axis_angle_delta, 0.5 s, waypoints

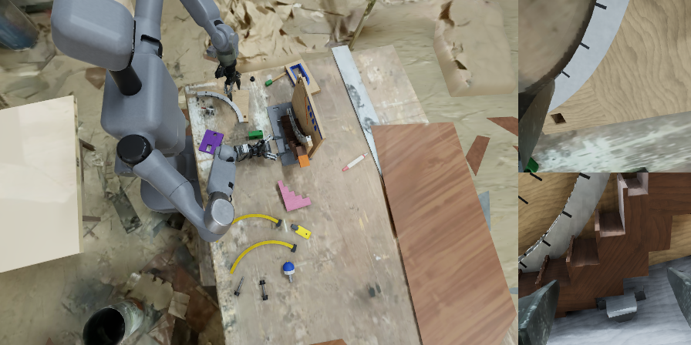R 541 -100 58, 95 20 -26, 16 -97 -19, 72. L 319 190 67, 5 -23 -97, 45 87 -18, 88. Camera 379 -507 1088, 3 26 -96, 100 -8 1

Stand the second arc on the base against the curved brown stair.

right position: 0.0 0.2 0.1; rotation: 0.58 -0.39 0.71 0.3; gripper: 7.3
left position: -3.7 4.3 1.2; rotation: 0.94 0.23 0.23 14.1; gripper: 8.8
